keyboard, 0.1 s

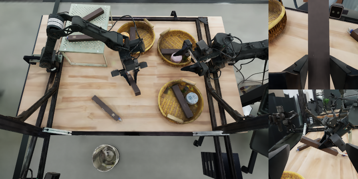R 212 653 376, -95 -1 -31, -31 16 94, 81. L -8 771 317, 26 54 -80, -95 -2 -32, 27. Camera 854, 0 94 34, 100 0 0

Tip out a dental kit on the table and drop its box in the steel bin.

L> d1 r1 s4 x5
